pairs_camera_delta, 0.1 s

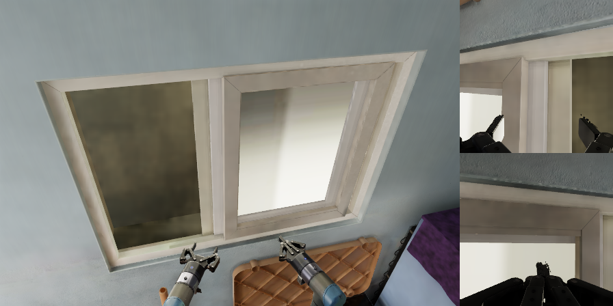R 212 359 1245, -45 -42 79, -89 27 -37, 0. L -97 381 1232, 28 -44 85, -96 -16 23, 87. Camera 1750, 0 -81 -58

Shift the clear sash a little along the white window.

R: position x=-6 y=-18 z=+13 rotation rx=+4.3 ry=-2.7 rz=+1.2 grip=-1 | L: position x=+41 y=-30 z=+31 rotation rx=+5.5 ry=+3.3 rz=+0.6
